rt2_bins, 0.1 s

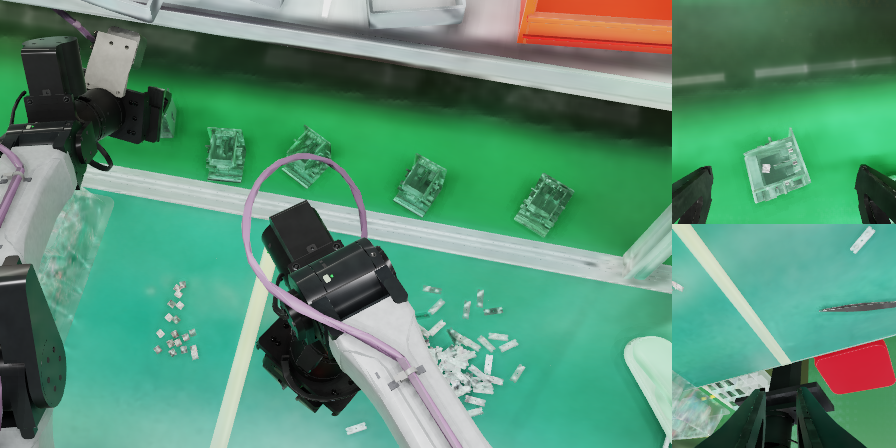R 261 52 171, -19 24 -95, -48 -87 -12, 15. L 612 345 121, 77 -9 -63, -12 -99 0, 73. Camera 101 -20 948, 41 8 -91, 19 -98 0

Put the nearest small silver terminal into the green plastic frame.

0 128 128 128 128 128 128 213 128 128 128 128 128 128 46
